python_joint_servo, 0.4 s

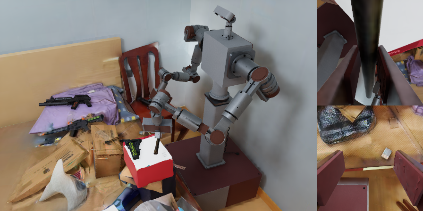R joints 96 -80 -98 -107 7 84 10, 404 -301 277, 47 2 -88, 2 -100 -1, 52. L joints -140 -76 129 -84 -67 107 -113, 532 256 508, -19 -38 -91, 90 -44 -1, 16. Camera 951 1417 1552, -28 -78 -56, -94 34 0
right.servo_j([1.684, -1.402, -1.706, -1.865, 0.120, 1.462, 0.173])
right.gripper.move(0.052)
left.servo_j([-2.437, -1.326, 2.260, -1.461, -1.174, 1.867, -1.967])
left.gripper.move(0.016)

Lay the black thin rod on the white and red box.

right.servo_j([1.645, -1.532, -1.663, -1.521, -0.202, 1.168, 0.560])
left.servo_j([-2.434, -1.230, 2.182, -1.347, -1.164, 1.869, -1.781])
left.gripper.move(0.000)
